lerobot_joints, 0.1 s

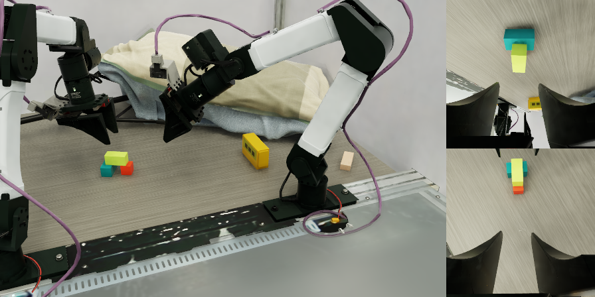R joints 42 68 41 -12 -15 -11, 222 -55 121, 38 70 -61, 87 -49 -1, 47. L joints -28 113 96 -75 10 -91, 297 78 103, -12 -12 -99, 90 -44 -5, 62. Camera -699 160 580, 83 -31 -47, -35 -94 0
{"right_j1.pos": 41.8, "right_j2.pos": 68.2, "right_j3.pos": 40.9, "right_j4.pos": -11.6, "right_j5.pos": -14.8, "right_j6.pos": -11.4, "right_grip.pos": 54, "left_j1.pos": -27.9, "left_j2.pos": 113.1, "left_j3.pos": 95.8, "left_j4.pos": -74.8, "left_j5.pos": 9.5, "left_j6.pos": -91.4, "left_grip.pos": 71}

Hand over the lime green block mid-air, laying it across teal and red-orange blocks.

{"right_j1.pos": 41.8, "right_j2.pos": 68.2, "right_j3.pos": 40.9, "right_j4.pos": -11.6, "right_j5.pos": -14.8, "right_j6.pos": -11.4, "right_grip.pos": 55, "left_j1.pos": -27.0, "left_j2.pos": 110.8, "left_j3.pos": 96.5, "left_j4.pos": -76.1, "left_j5.pos": 9.6, "left_j6.pos": -90.0, "left_grip.pos": 71}
